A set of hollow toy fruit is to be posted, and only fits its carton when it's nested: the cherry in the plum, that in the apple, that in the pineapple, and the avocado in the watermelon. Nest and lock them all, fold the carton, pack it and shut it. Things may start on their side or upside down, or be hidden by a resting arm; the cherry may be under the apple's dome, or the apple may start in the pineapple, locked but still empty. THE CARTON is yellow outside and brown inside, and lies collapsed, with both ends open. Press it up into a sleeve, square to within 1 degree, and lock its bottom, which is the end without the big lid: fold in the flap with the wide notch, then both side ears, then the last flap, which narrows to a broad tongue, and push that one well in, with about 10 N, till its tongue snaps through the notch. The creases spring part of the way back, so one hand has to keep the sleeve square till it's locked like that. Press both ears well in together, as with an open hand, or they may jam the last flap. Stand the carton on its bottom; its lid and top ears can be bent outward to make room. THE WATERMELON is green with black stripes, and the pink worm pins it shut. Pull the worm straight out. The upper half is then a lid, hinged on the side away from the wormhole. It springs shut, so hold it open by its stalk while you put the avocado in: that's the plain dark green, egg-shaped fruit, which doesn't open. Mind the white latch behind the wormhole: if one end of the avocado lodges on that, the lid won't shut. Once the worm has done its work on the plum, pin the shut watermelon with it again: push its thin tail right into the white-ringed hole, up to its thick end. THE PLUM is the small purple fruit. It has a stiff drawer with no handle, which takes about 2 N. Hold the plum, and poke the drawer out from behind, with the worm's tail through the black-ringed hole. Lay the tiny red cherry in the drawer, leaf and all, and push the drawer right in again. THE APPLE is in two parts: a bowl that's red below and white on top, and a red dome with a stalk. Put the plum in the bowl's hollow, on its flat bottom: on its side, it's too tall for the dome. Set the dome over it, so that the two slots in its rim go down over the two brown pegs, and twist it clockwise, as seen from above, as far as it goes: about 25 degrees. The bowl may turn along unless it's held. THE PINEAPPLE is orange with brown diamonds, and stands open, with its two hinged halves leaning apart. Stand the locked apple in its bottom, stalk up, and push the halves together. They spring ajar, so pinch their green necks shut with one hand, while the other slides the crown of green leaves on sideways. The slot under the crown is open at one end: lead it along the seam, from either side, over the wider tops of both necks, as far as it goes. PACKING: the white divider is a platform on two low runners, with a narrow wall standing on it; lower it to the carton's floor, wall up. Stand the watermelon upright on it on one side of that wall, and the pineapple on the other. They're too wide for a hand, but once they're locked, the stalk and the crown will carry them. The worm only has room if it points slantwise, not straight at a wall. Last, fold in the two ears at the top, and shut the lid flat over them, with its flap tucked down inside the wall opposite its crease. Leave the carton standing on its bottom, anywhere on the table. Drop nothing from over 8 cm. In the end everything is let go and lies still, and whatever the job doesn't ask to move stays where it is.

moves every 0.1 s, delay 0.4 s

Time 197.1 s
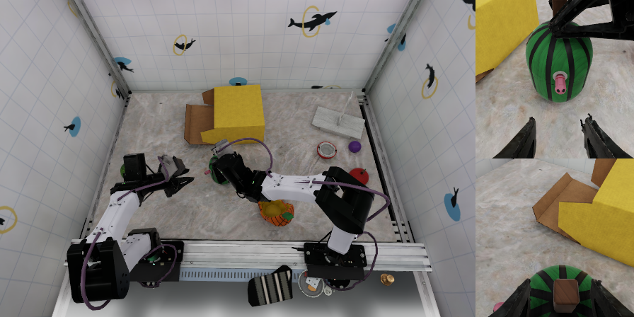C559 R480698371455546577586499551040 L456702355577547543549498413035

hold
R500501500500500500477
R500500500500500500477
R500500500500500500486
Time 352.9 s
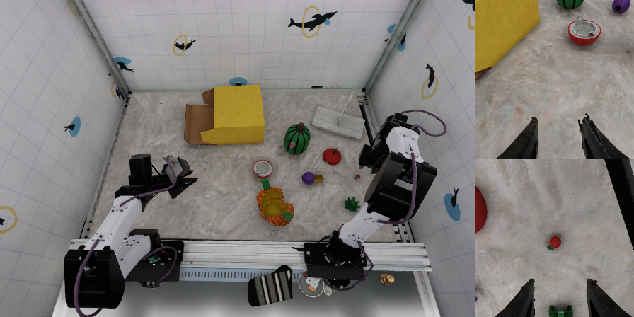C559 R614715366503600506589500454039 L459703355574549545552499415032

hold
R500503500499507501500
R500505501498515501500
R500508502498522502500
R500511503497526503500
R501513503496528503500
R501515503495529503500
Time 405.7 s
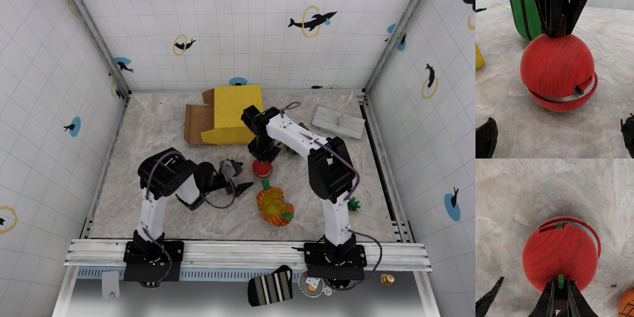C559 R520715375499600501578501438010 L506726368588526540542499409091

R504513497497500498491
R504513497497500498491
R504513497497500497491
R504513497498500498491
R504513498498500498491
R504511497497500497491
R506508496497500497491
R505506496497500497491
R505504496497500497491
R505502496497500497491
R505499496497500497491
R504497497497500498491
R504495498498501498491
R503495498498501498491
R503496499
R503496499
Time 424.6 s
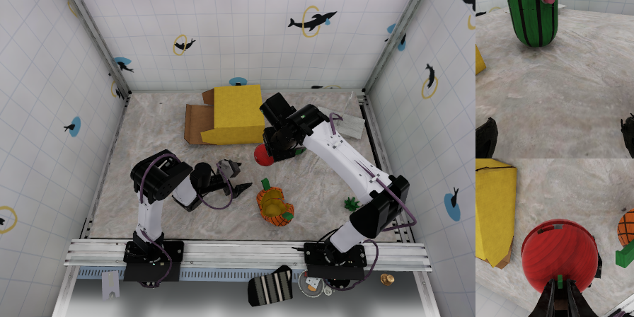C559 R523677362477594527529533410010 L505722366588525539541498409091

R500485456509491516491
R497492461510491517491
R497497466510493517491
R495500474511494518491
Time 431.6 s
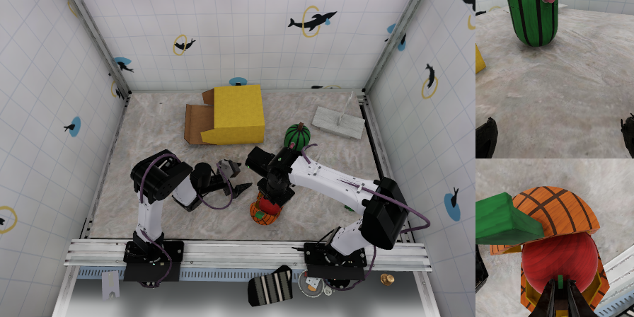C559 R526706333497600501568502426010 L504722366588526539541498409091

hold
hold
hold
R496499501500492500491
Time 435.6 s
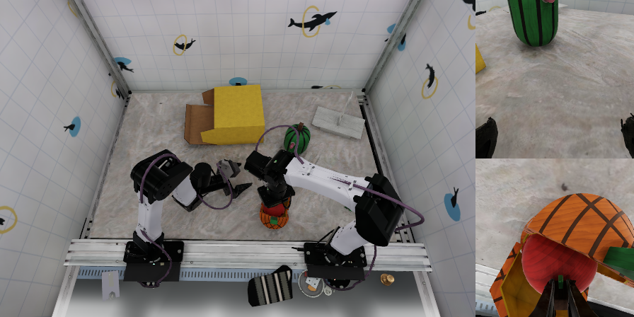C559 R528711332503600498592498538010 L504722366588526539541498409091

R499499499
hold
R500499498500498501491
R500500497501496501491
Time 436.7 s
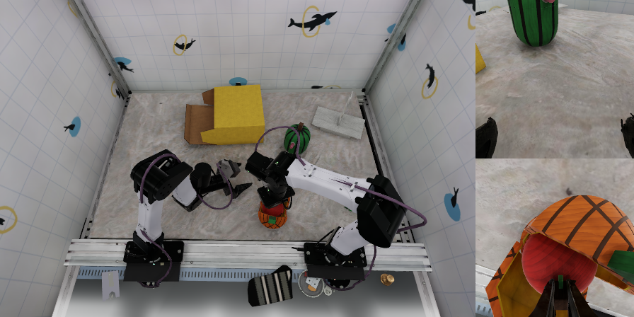C559 R527712333500600500591500542010 L504722366588526539541498409091

R505505494498496498491
R505503495498497498491
R505502495499498498491
R505502495499499498491
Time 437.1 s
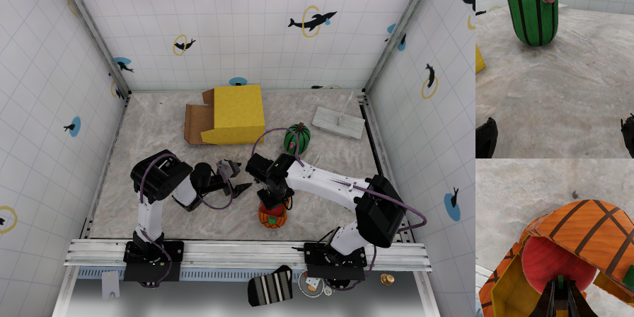C559 R527714333500600500587500550010 L504722366588526539541498409091

R505502495
R504501496
R503500497
R502500498
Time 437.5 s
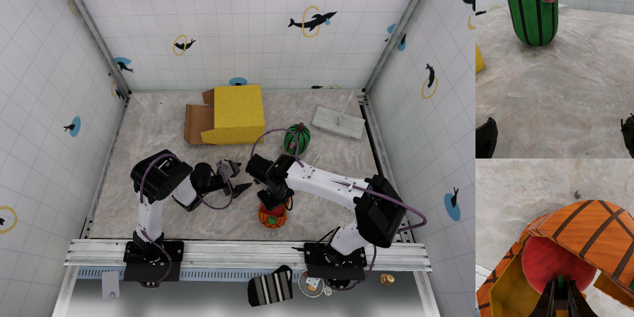C559 R527715332500600500585500552010 L504722366588526539541498409091

R502499498
R502499498
R502499499
R502500499
R502500499
R502500499
R502500499
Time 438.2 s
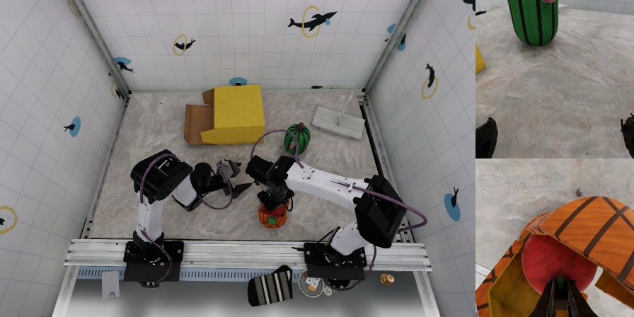C559 R527715332500600500585501553009 L504723366588526539541498409091

R502500499
R502500499
R502500499499500499514
R501500499499500499506
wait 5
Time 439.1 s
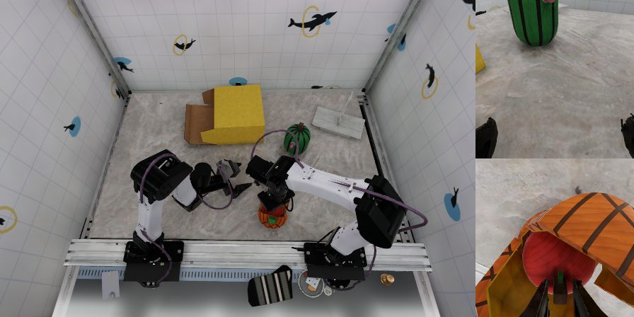C559 R527715331500600499585500553017 L504723366588526539541498409091

R499500501500500500515
R499500501500500500515
R499500501500500500508
hold
hold
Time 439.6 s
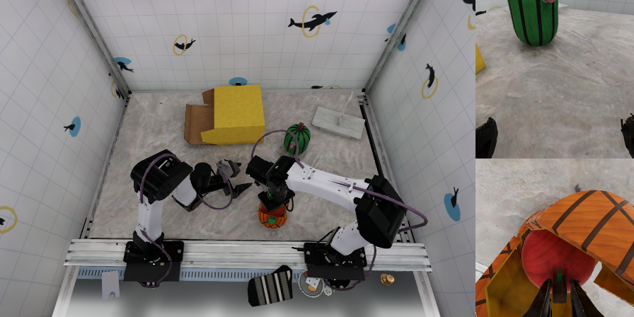C559 R528715331501600499585500553018 L504723366588526539541498409091

hold
R504500497499500498500
R508500494497500496500
R508490494497500496500
R506480496498500497500
R503472498
R504470497
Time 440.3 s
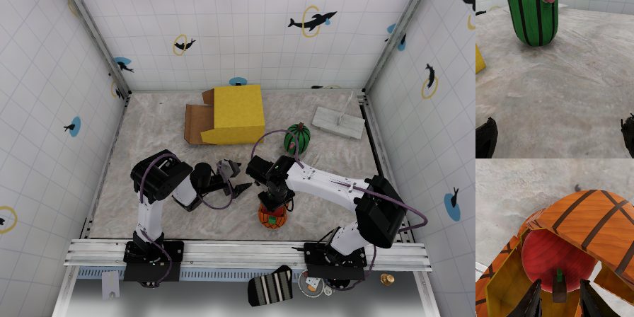C559 R528715331501600499585500553029 L504723366588526539541498409091

R505469496
R506468495
R502468499500500501500
R499469501502500502500
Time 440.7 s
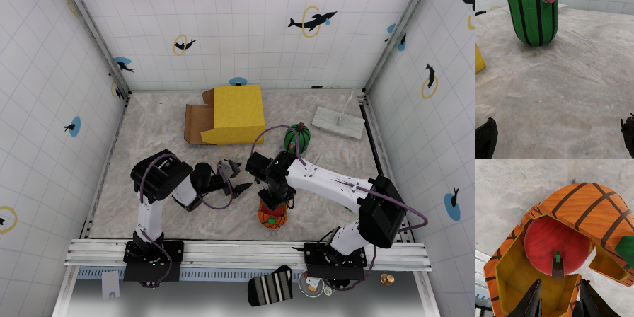C559 R528710331503600497585499553029 L504723366588526539541498409091

R500479500
R502489498
R504497497
R503498498
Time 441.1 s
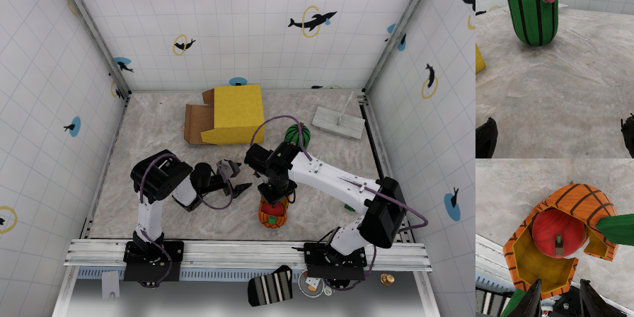C559 R527700331502600498585499553029 L504723366588526539541498409091

R502498499
R502498499
R501498499
R501498500
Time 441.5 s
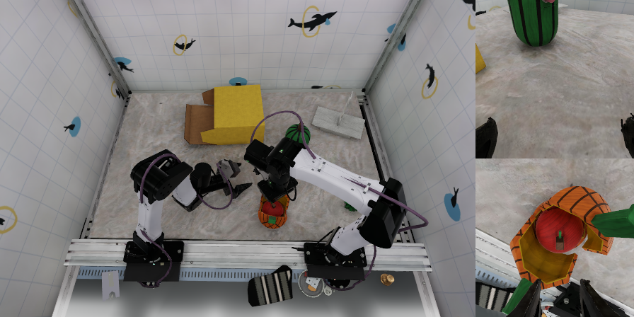C559 R527696332501600499585500553029 L504723366588526539541498409091

hold
hold
hold
hold
hold
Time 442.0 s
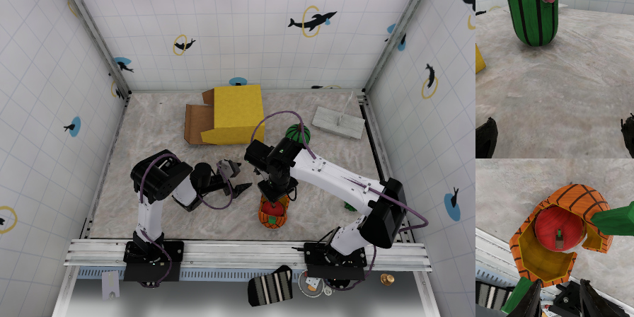C559 R527695332501600499585500553029 L504723366588526539541498409091

hold
R515504501500497500500 L498494487501502499500
R529508503500493500500 L497489475501504499500
R542512503499490500500 L495483464501506498500
R530511504500492500500 L500477473503505496500
R528512504500489500505 L502474472504506495500
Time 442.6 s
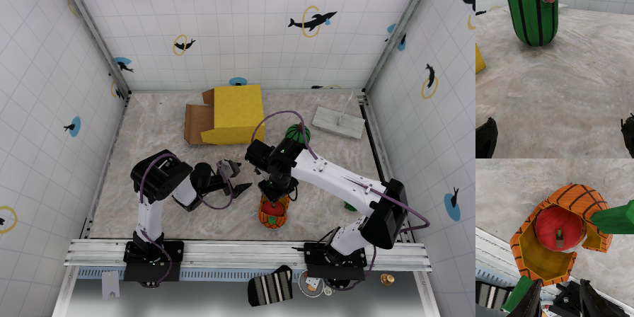C559 R527695331500600499585500553029 L504723365588526539541498409091

R530515505500487500505 L501476468503506495500
R539517506500487500500 L498474460503507495500
R526512507501489501500 L500476471503506495500
R525512507501487501500 L500477473503505495500
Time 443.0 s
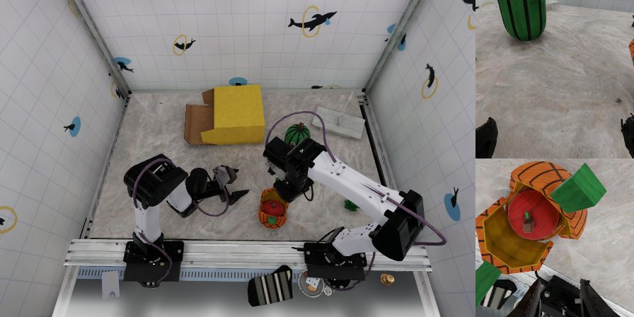C559 R538696332500600499582500557030 L502722358589528537539497408091

R529514508501486501500 L499480469502506496500
R538518508500486500500 L496480460501507497500
R526513507501488501500 L497484471500505498500
R525513508501485501505 L496489473499504499500
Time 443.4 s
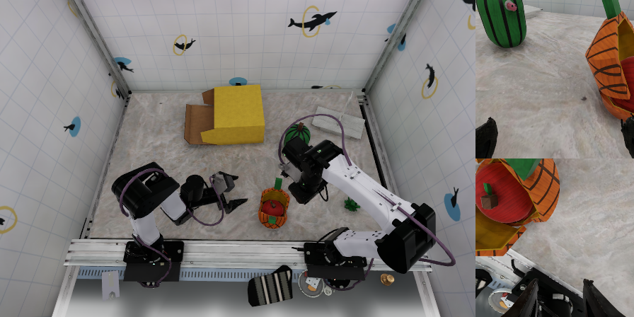C559 R550699332501600498578501563034 L501717348591525532534497406091

R530514509502485501505 L495495470497504501500
R539517509501485501500 L494496462497505502500
R527513507502487501500 L495496473498503501500
R527513508502484500500 L496495479498503500500
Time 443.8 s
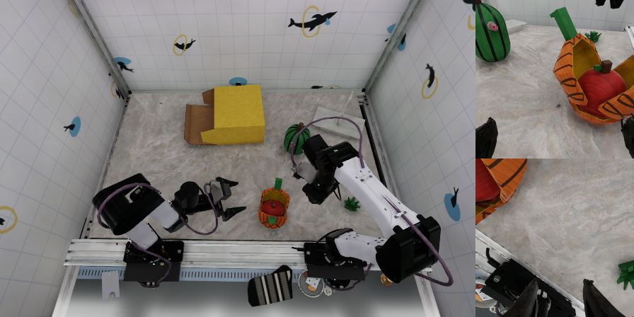C559 R560702333500600497573501569035 L500710339594521527527499404091

R530514508502483500500 L496495480499503500500
R541517509501485500500 L496487475501504497500
R529514507501487500500 L498489479501504497500
R529515508501484500505 L497499489
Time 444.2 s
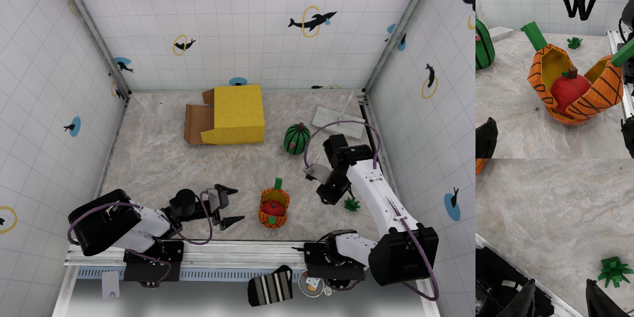C559 R571704334500600498567502574039 L499707330596519521522499402091

R529516508500483500505 L497508495497500503500
R533518507499486500500 L497508496497500502500
R529517507500486500500 L498505496
R518514506500488500500 L498502496
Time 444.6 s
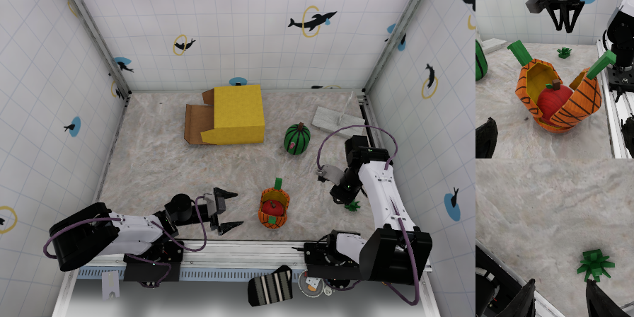C559 R581706335499600499561501579040 L499701324597515518518501402091

R515513505500490500500 L499501496
R514513504499492500500 L499499498
R515513503498494500500 L500498499
R514512503498495500500
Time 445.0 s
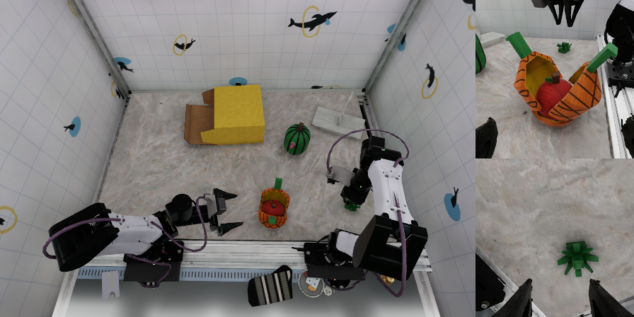C559 R591709337499600500553500585043 L499704324597517518518499402091

R512511503499495500500
R512510503499496500500
R512510503500496500500
R512510503499496500500
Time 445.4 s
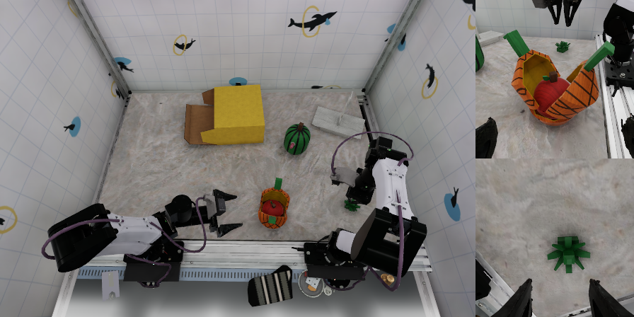C559 R594710337499600500547500588043 L498704323597517518518499402091

R510509503499497500500
R507509503
R505507503
R505507503
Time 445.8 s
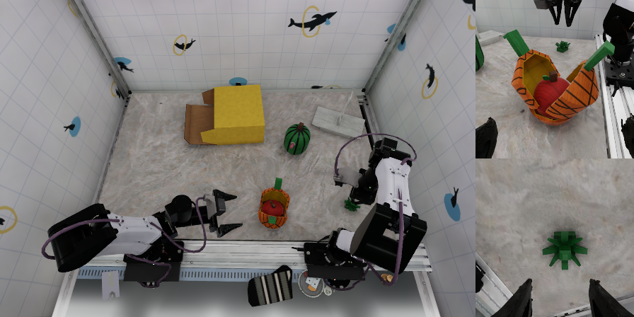C559 R597711337499600500545500589043 L498704323597517518518498402091

R504507503
R504506503
R504505502
R502504501
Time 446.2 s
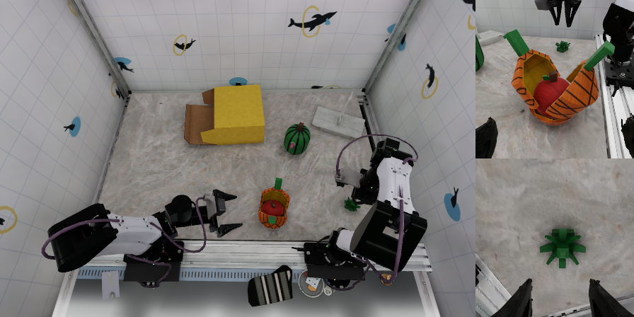C559 R598712337499600499543501590043 L498704323597517518518498402091

R501502500
R500502499
R499502498
R499502498
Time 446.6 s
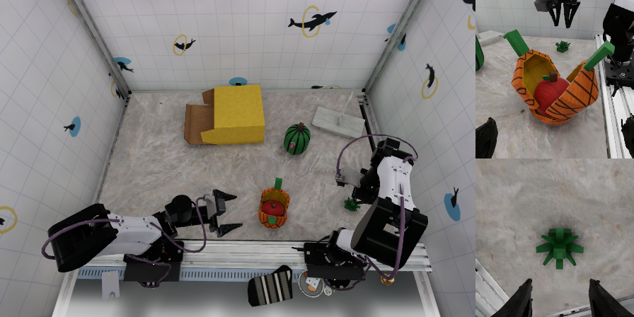C559 R599713338499600499543501590043 L498704323597517518518498402091

R499501498
R499501498
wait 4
L511497504501498499500
L522494508502496498500
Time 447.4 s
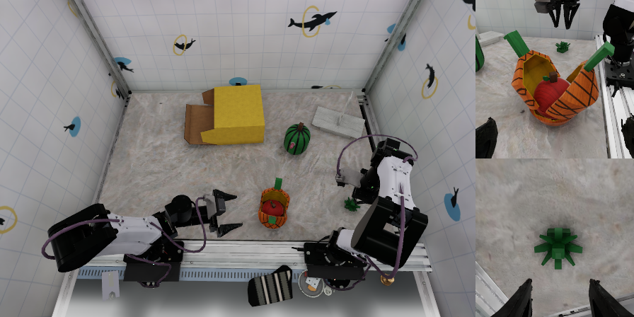C559 R600713338499600499543501590043 L498703323597517518518499402091

L531494509501496498500
L536487512502496496500
L535481510503496494500
L533484507502497495500
L531488503501497496500
L530490503501497497500
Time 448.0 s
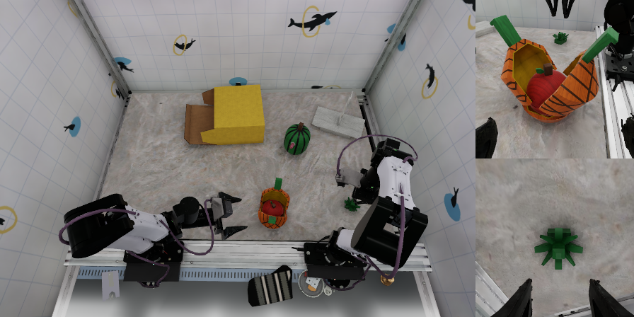C559 R600713338499600499543501590043 L503707323596522517518498402091

L532488498501500496500
L533486495501503495500
L528487505501503495500
L522490516501501495500
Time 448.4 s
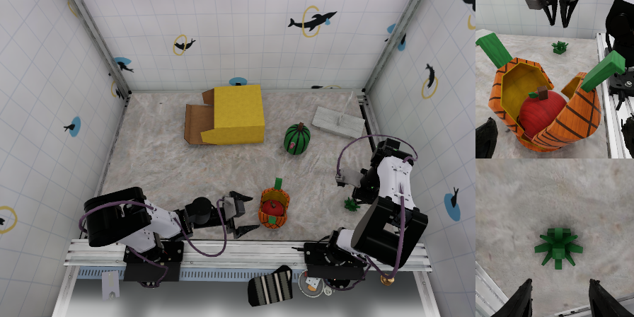C559 R600713338499600499543501590043 L513706322596520518518499402091

L516492525501500495500
L514494529501501495500
L514492529501502495500
L514492527502504495500
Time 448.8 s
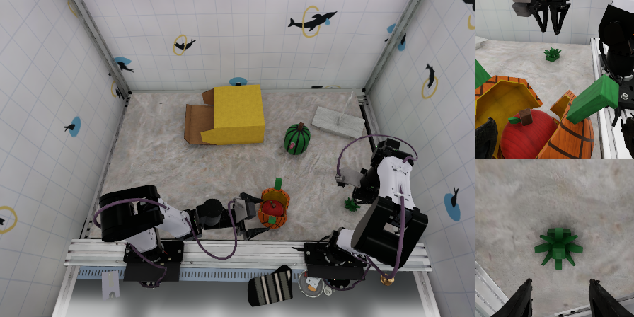C559 R600713338499600499543501590043 L521705321597518516516499401091

L513492529502502495500
L512494529502501496500
L510495523502501497500
L509494509502504497500
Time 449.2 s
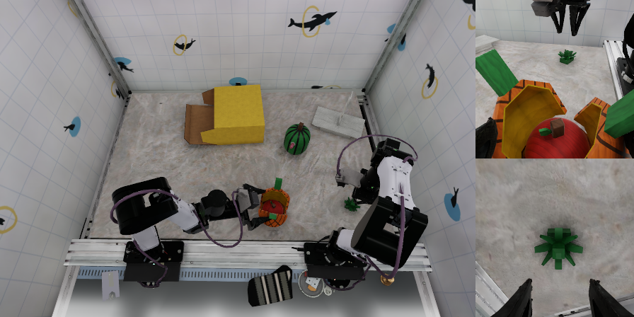C559 R600713338499600499543501590043 L523706330597517519519498402091

L508493498502508497500
L510493496502513497500
L511494498502518497500
L512495500501521497500
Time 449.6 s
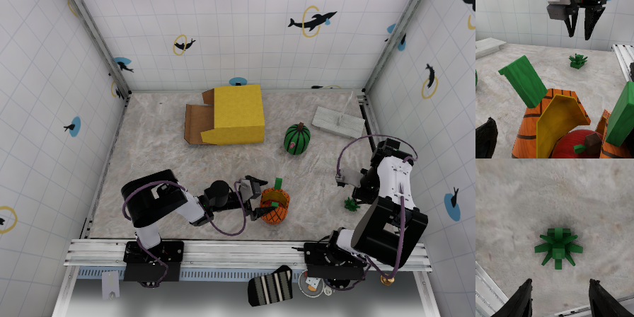C559 R600713338499600499543501590043 L525706338597515519520497402091

L512496499502523497500
L511496497502524497500
L510498495501525498500
L508500497501521499500
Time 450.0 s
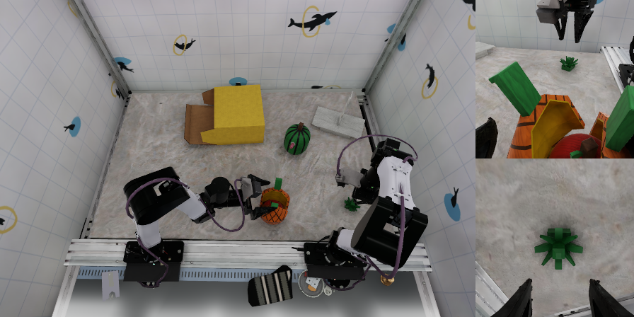C559 R600713338499600499543501590043 L526706337598513512512497401091

L507501500501517500500
L507501502501514500500
L506501503501511500500
L505501503500508500500
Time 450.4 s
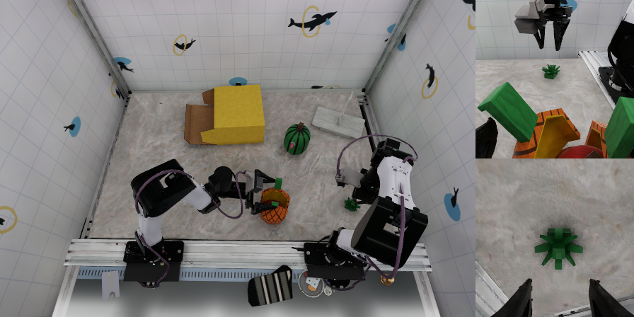C559 R600713338499600499543501590043 L529704338599509493493497400091

L503502503500505501500
L502502503500503501500
L502502504
L502501505
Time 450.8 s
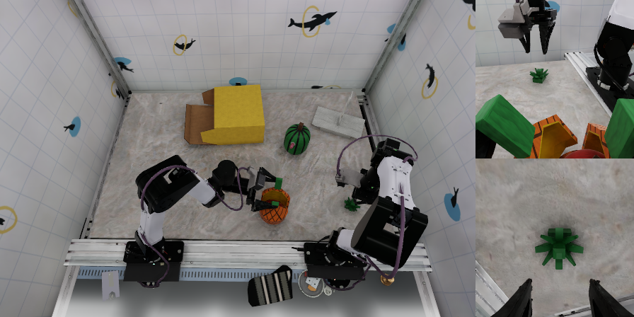C559 R599713338499600499543501590043 L531704338597507479479498402091

L502501505
L502501504
L502502503
L501502502
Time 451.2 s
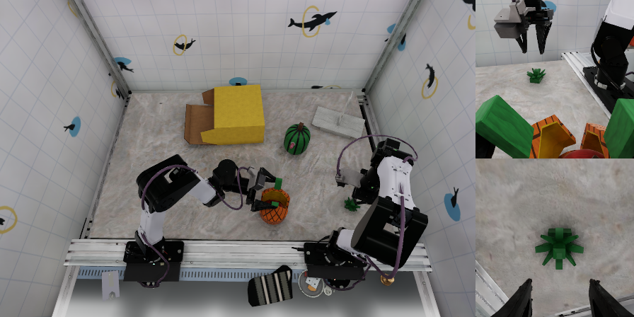C559 R599713338499600499543501590043 L531704337597508477477498403091

L500502502
hold
hold
hold
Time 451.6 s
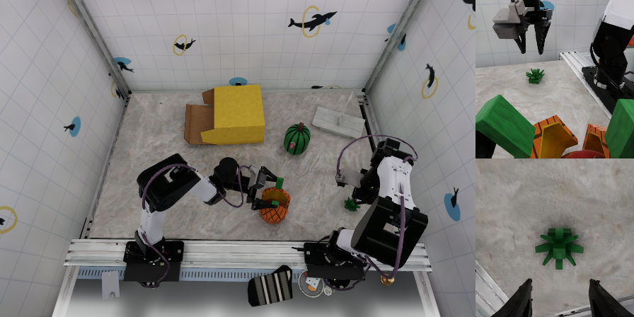C559 R599713338499600499543501590043 L532704338597508475475498403091

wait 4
L499500497500499499478
L497500493501499499478
L495501489501499499464
L493502485501499499475
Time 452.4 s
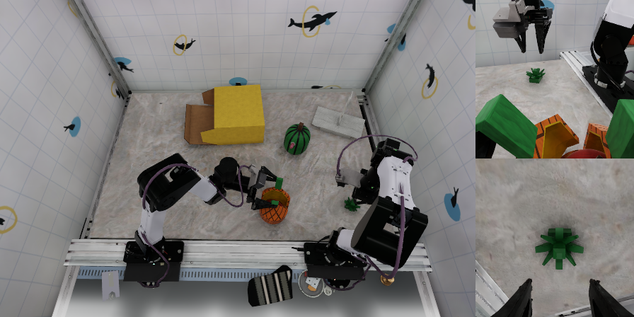C559 R599713338499600499543501590043 L532704338597508475475499403091

L492503483500499499464
L493502485500498499476
L494501490500497500487
L494502492500497500476
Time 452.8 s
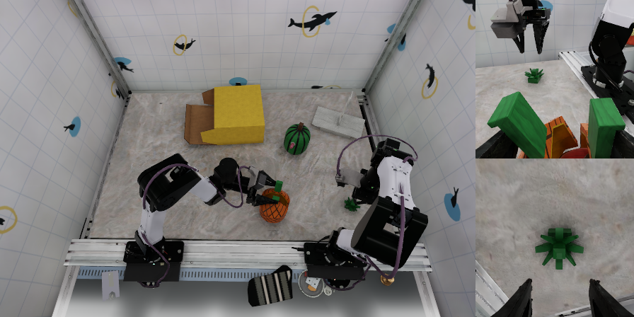C559 R599713338499600499543501590043 L532704338596508475475499403059

L494503492499497501476
L494504492499497501483
L493505490498497502483
L494505490498498502483
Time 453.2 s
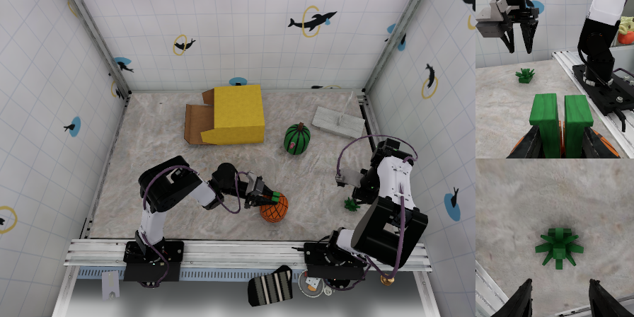C559 R599713338499600499543501590043 L530705333596507472472500404021

L494505490498498502490
L494505491498499503490
L494505491498499503490
L494505491498499503490
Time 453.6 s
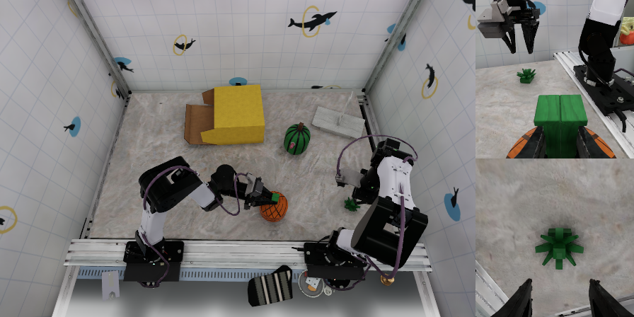C559 R599713338499600499543501590043 L530705332596506474474501403018

L494505491498500503490
L495505492498500503490
L497505493498502502490
L498505493498502502490
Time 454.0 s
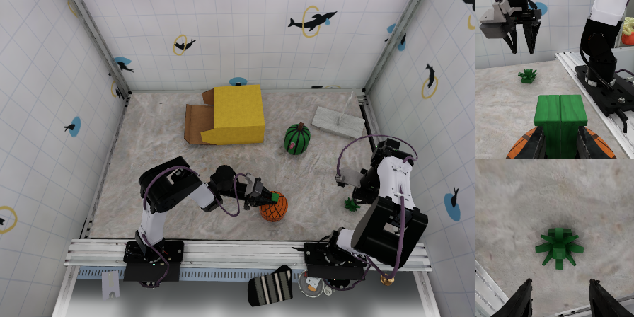C559 R599713338499600499543501590043 L529705333597506476476501403018

L499505494498502502490
L499505494498502502490
L499504494498502502490
L499504495498502502490
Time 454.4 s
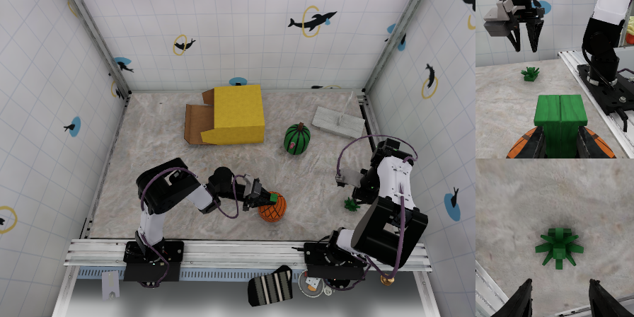C559 R599713338499600499543501590043 L528705332597507478478501402018

L499504495498502502490
L500503496
L500503497
L500503497
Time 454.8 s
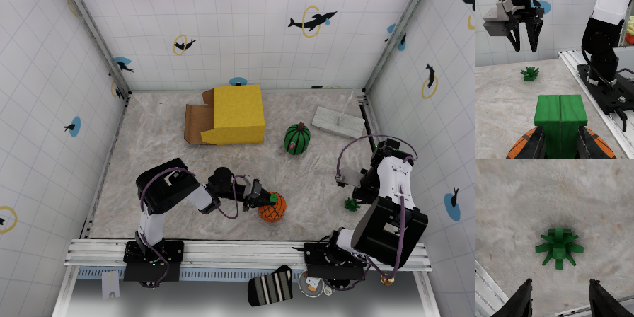C559 R599713338499600499543501590043 L528705332597507478478500402018

L500503497
L500503497
L500503497
L500503497
L500503497
L500503498
L500503498
L500503498
L500503498
L500503499
L500503499
L500503499
L500503500
L500503500
L500502500
L500502500
L500502500
R502506503502500499500 L498504495498508501490
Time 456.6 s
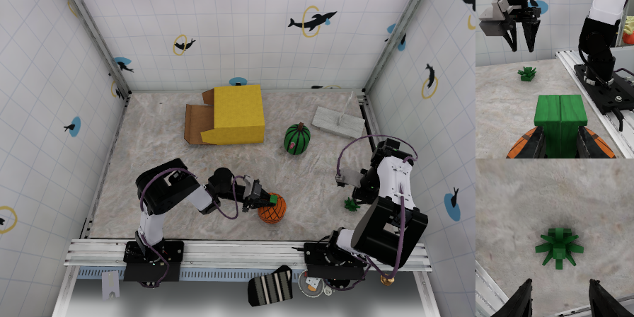C559 R599713338499600499543501590043 L528705331597507477477500403018

R504512506503500499500 L496506490498516502490
R505517507504500498500 L495507491498519502490
R506518510505500498500 L495507498498517502490
R506519510505500498500 L497505506498512501490
R507519510504500498500 L500502511499509500490
R507519510504500498500 L500502511499505500490
R507517511504499498500 L500503509
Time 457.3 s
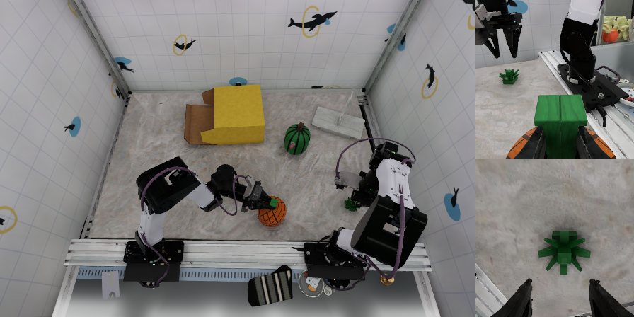C559 R599717337499600498543502590043 L528705328592507463463500407018

R506514511504499498500 L501503509
R505511509503499498500 L501502509
R504510506502499499500 L501502510500497500490
R503510504 L501503510500496500490
